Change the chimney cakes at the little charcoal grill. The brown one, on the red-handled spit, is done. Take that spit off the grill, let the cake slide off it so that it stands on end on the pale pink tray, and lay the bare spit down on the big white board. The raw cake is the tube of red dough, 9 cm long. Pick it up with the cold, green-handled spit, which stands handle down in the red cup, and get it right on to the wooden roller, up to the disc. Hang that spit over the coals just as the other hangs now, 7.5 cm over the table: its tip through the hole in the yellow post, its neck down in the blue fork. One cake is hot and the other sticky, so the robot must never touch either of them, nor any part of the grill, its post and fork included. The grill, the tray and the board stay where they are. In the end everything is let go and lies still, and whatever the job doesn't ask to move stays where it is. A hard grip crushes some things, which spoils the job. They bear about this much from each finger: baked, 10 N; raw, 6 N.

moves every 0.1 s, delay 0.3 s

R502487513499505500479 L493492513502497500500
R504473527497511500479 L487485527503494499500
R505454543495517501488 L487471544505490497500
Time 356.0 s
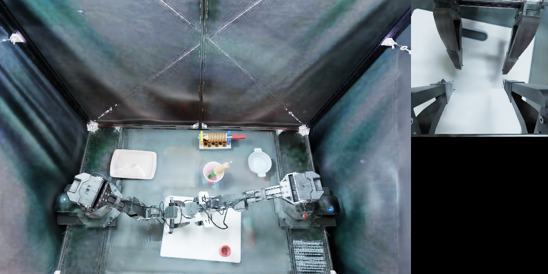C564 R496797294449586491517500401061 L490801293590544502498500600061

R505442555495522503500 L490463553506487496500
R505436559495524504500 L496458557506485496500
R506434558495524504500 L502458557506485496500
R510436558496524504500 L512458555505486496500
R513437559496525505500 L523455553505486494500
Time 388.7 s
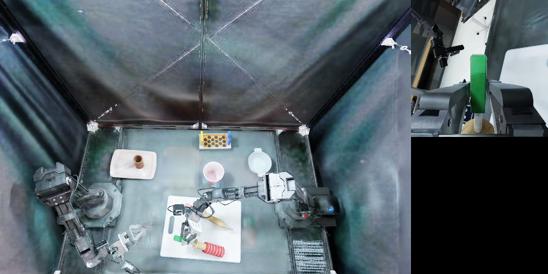C564 R482790262452544424520421442011 L455753278586519548516402510053

R490487507496500489490
R491482507496501488490
R492478507496501486490
R493475507496501485490
R494470507495501484490
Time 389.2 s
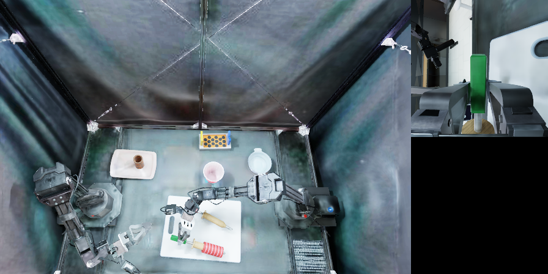C564 R480796262465549421498415448011 L455753278586519548516402510053

R495466507495501483490
R501463510494505483490
R506461512494509483490
R511459513494513484490
R515453514493515485490
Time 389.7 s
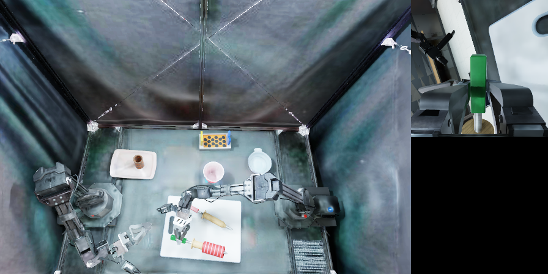C564 R482791262481552417468416455011 L455753278586519548516402510053

R517452513493515486490
R519453512493516486490
R520455512492516485490
R520455512492517485490
R521457513492517486490
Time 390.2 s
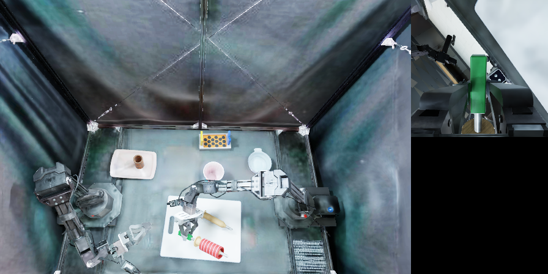C564 R489781265483550415435430472011 L455753278586519548516402510053

R522457512492516486490
R517463511494514489490
R513468510495511492490
R506476507497507497490
R501482506499504501490
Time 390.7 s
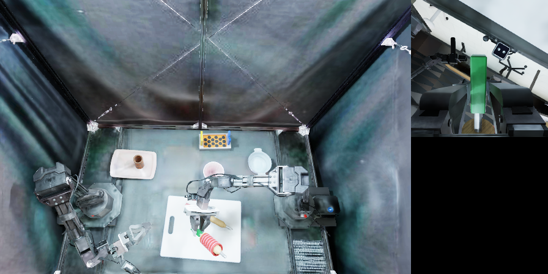C564 R500770268478546414413451496011 L455753278586519548516402510053

R498485505500503503490
R497485505500503504490
R497485505500503504490
R497485505500503504490
R497489505500502503490
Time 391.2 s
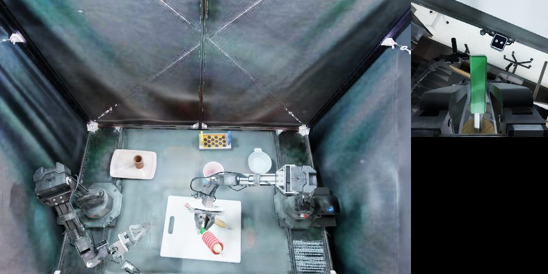C564 R503767269477546414409458502011 L455753278586519548516402510053

R498494503
R499497502
R500497500
hold
hold
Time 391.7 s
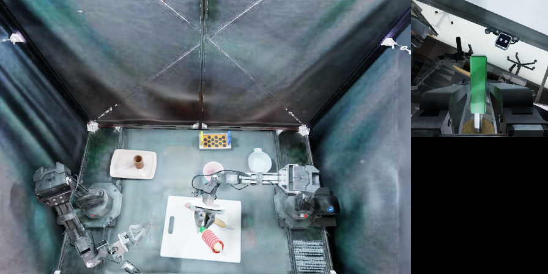C564 R503763271473545415410456505011 L455753278586519548516402510053

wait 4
R502502517502506496490
R505503534504512492490
R508505553507519489490
R511507564508523487490
R513508567508525486490
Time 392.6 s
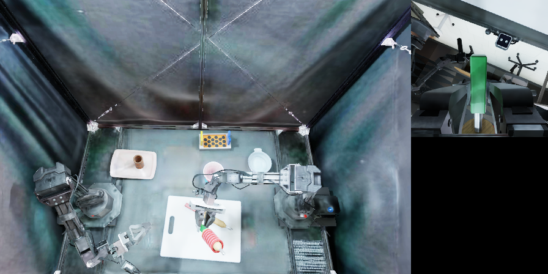C564 R503763273471546416410458508011 L455753278586519548516402510053

R515509566509525486490
R516510565509525486490
R517511565509524487490
R519512566509525487490
R520513566508525487490
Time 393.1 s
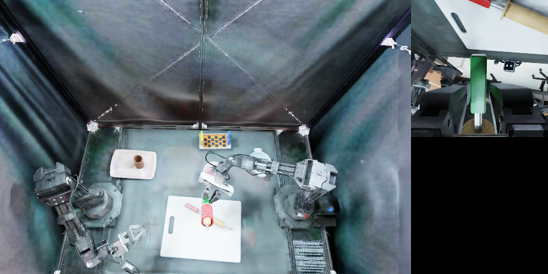C564 R507764301454562436411474538011 L455753278586519548516402510053

R521512565508526487490
R521513566509526486490
R522513565509525487490
R523512566509525487490
R523509567510525488490
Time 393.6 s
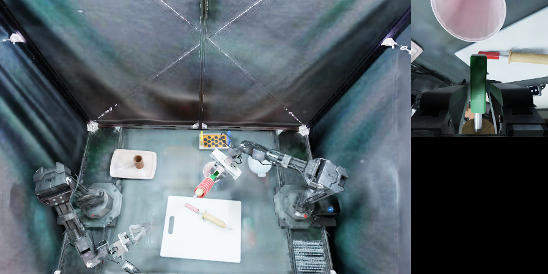C564 R515768330448578465429484569011 L455753278586519548516402510053

R523508568510525488490
R524509568511525488490
R526512569510525487490
R529515568510525486490
R531515567510524486490
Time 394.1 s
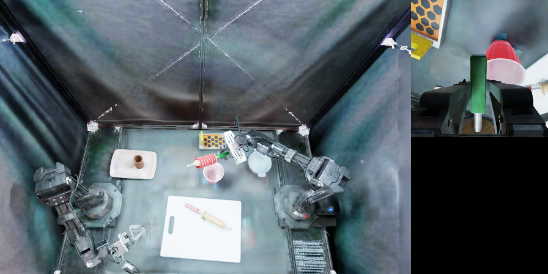C564 R526772358456590495460485590011 L455753278586519548516402510053

R537516563511522484490
R543516559511521482490
R548517540508512478490
R552517524505505476490
R543513512503500478490
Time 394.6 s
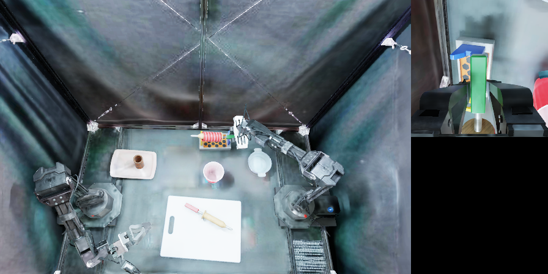C564 R541776384478595521494478597011 L455753278586519548516402510053

R535511507502499481490
R521510504500499488490
R510509503500499493490
R505509503500499495490
R504509502500499496490
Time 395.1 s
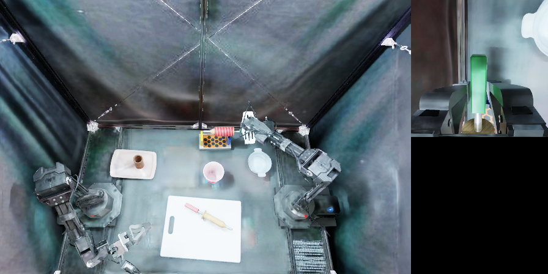C564 R558779392505596528495472596011 L455753278586519548516402510053

R503508502500499496490
R502508502500499497490
R501506501
R500503501
hold
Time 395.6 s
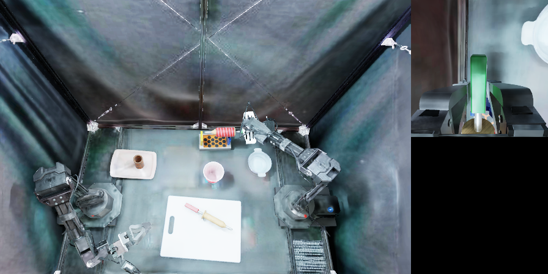C564 R560780393509596528494472596011 L455753278586519548516402510053

hold
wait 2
R502500500500500494490
R504499500500500488490
R500498500501500486490
R494496501501499488490
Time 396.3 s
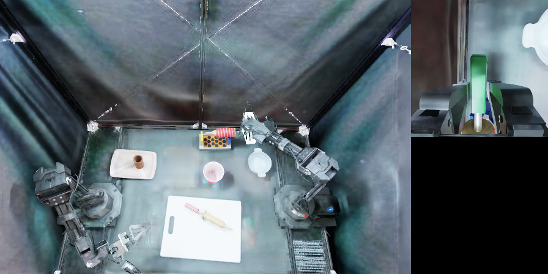C564 R561782393511595528493473596011 L455753278586519548516402510053

R492496501501499491490
R492496501501499494490
R491496502501499497490
R489497501
R487498501
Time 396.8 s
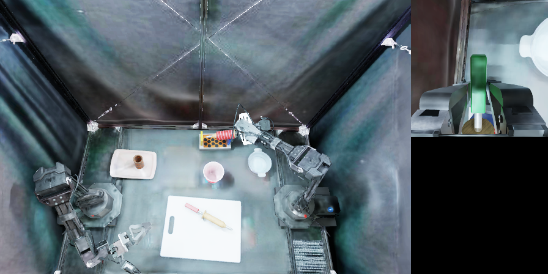C564 R561783393528592528489475596011 L455753278586519548516402510053

R485498501
R484499501501500502490
R483500500
R483502500501500503490
R483503500501499504490
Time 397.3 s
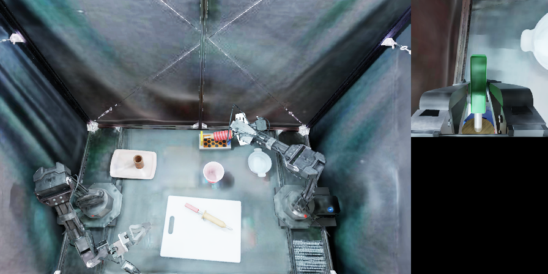C564 R558784393530591528488475596011 L455753278586519548516402510053

R484501500501499504490
R486501500501499503490
R489501500501500504490
R491503500501500505490
R494508500500500508490
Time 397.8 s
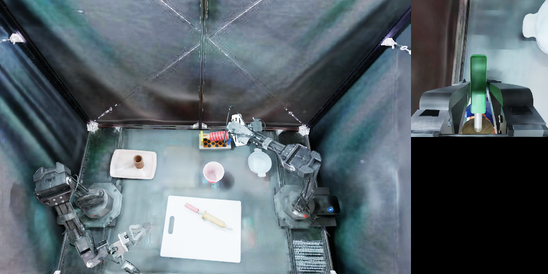C564 R553786393527592528489474596011 L455753278586519548516402510053

R499515499500500510490
R501517500500500511490
R504516500500500511490
R504513500500500510490
R503511500500500508490
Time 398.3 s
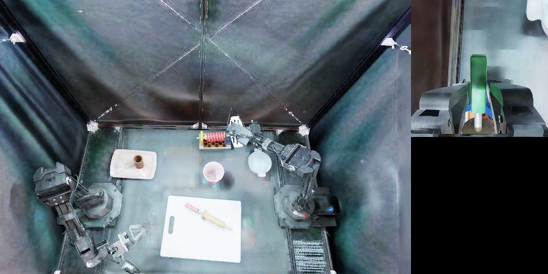C564 R550792393518594528491473596011 L455753278586519548516402510053

R503506500500500505490
hold
R502497499
R501495499
R501496499
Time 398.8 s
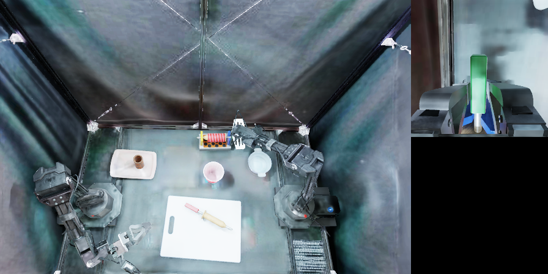C564 R550798393507596528495472596011 L455753278586519548516402510053

R501496499
R500496499
R500497500
hold
hold
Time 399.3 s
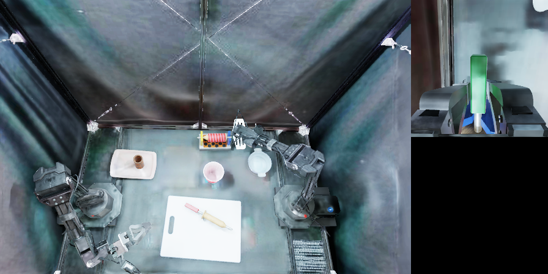C564 R551798393507596528495472596011 L455753278586519548516402510053

hold
hold
R499499501500500500524
R499499501500500500524
R499500500500500500518
hold
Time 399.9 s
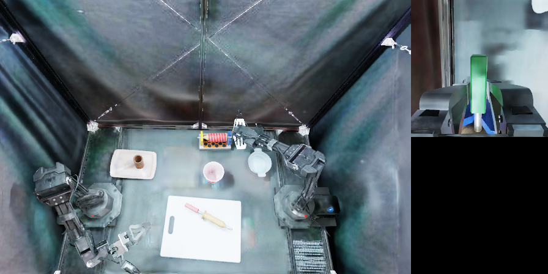C564 R551798393507596528495472596013 L455753278586519548516402510053

hold
hold
hold
R498489496
R497476491
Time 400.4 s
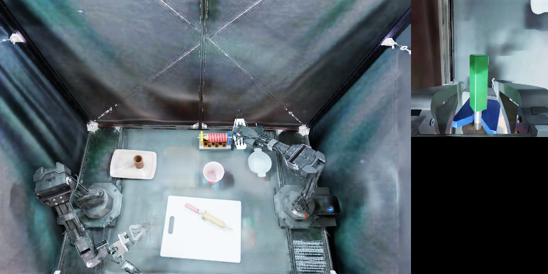C564 R551797393507596528495473596033 L455753278586519548516402510053

R497463491
R495457492
R497453495
R498450497
R498458498
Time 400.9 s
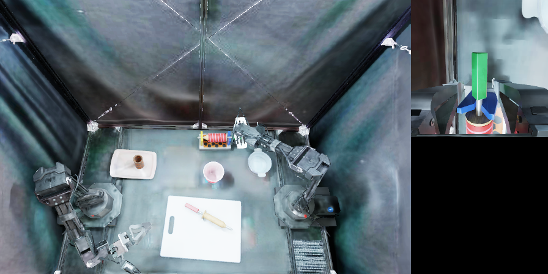C564 R551789391507596528496472596033 L455753278586519548516402510053

R498466498
R498481498
R498491499
R498498499
R498499499
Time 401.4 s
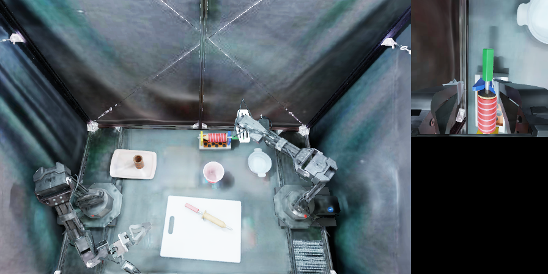C564 R551771390507596528496472596033 L455753278586519548516402510053

R498499499
R498499499
R498499499
hold
hold
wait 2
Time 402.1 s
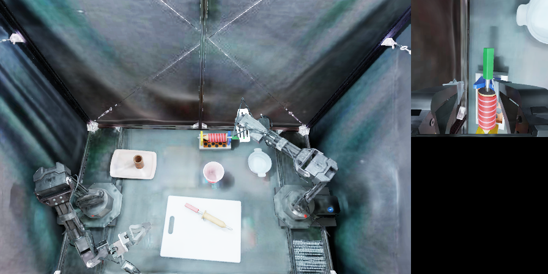C564 R550770390507596528495472596033 L455753278586519548516402510053

hold
hold
hold
hold
hold
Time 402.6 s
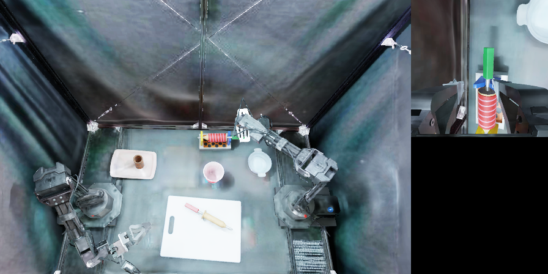C564 R550770390507596528495472596033 L455753278586519548516402510053

hold
hold
hold
hold
hold
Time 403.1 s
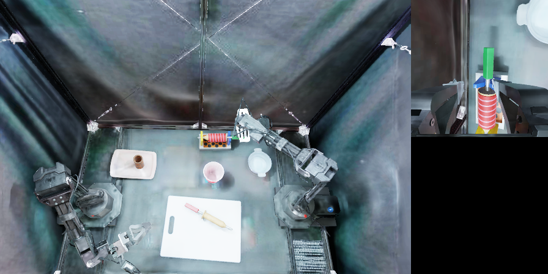C564 R550770390507596528495472596033 L455753278586519548516402510053

hold
hold
hold
hold
hold
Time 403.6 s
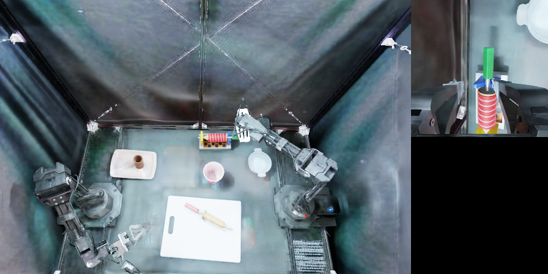C564 R550770390507596528495472596033 L455753278586519548516402510053

done
